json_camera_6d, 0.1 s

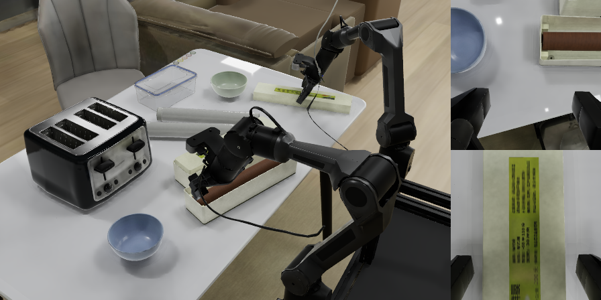R 269 -201 1771, -36 67 65, 28 -59 76, 87. L -28 80 1143, -30 48 82, 78 -37 50, 71. Camera 939, 0 -80 -60
{"right": {"position": [0.269, -0.201, 1.771], "rotation": [-0.890, -0.455, -0.026, 0.278, -0.588, 0.759], "gripper": 0.087}, "left": {"position": [-0.028, 0.080, 1.143], "rotation": [-0.546, -0.795, 0.265, 0.781, -0.369, 0.504], "gripper": 0.071}}

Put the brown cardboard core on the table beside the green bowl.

{"right": {"position": [0.266, -0.244, 1.734], "rotation": [-0.892, -0.451, -0.026, 0.272, -0.582, 0.767], "gripper": 0.047}, "left": {"position": [-0.028, 0.080, 1.143], "rotation": [-0.546, -0.795, 0.265, 0.781, -0.368, 0.504], "gripper": 0.070}}
